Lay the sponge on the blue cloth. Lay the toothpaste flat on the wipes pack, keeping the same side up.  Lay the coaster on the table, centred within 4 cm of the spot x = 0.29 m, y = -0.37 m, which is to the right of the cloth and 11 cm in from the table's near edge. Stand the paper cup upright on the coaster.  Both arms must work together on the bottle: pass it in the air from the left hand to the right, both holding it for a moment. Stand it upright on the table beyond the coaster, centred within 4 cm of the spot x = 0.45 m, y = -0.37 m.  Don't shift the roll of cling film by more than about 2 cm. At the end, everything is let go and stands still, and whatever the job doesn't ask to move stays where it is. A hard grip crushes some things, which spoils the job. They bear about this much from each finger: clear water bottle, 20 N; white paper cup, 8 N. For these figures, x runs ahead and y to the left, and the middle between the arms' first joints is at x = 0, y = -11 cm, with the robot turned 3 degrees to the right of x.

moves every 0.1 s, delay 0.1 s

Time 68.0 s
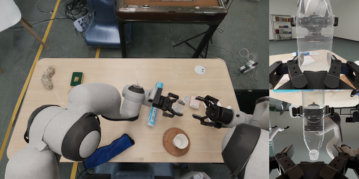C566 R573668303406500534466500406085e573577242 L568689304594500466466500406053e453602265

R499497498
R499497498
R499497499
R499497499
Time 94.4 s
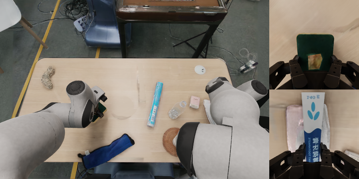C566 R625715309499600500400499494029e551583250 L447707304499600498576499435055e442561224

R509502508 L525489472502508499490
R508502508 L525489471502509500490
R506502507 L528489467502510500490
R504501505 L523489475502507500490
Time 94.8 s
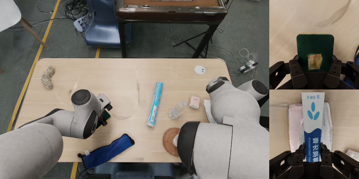C566 R627715311500600500400500494029e552584251 L455706293499600498568499426055e441559217

R502501502 L524489474502507499490
L525488472502508499490
L528489468502510500490
R498499499 L523489475502507500490
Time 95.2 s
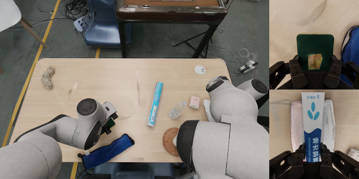C566 R628715311501600500400501494029e552585252 L461705284500600498562498422055e439557212

R498499499 L524489474503508500490
R498499499 L525489473503508500490
R498499499 L528489469503509500490
R498499499 L523490476502507499490
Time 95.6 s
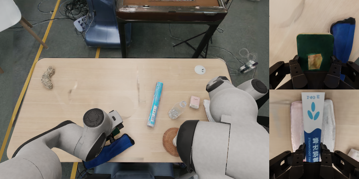C566 R628715311501600500400501494029e552585252 L468705274499600498554499416055e437556206

R498499499 L524493475502508499490
R498499499 L523496476503508499490
R498499499 L524498475503509500490
R498499499 L520498480502507500490
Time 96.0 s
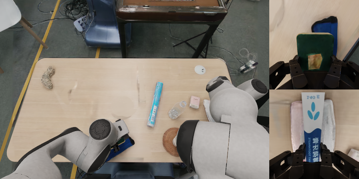C566 R628715311501600500400501494029e552585252 L475705264500600498545499411055e436555202

R498499499 L515503488502506500490
R498499499 L510507496502505499490
R499499499 L507510501502505499490
R499499499 L506512502501505500490
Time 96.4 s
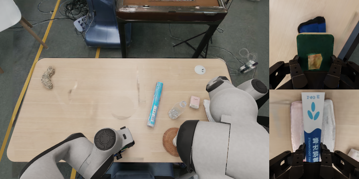C566 R628715311501600500400501494029e552585252 L478707259500600499540499408055e437556202

R499499499 L506512504501505500490
R498499499 L506510505500504500490
R499499499 L506509506500503500490
R499499499 L505509507
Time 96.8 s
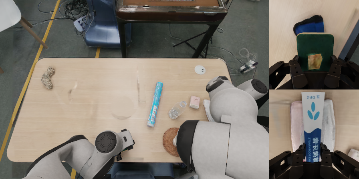C566 R628715311501600500400501494029e552585252 L478710258500600500537500407055e439556204

R499499499 L506509508
L506508508
L506506508
L506503509
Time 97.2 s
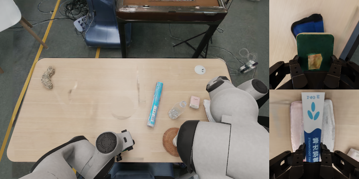C566 R627715311500600500400500494029e552585251 L478712258499600499536500407055e442556207

L507501509
L507500510
L507499510
L506500509
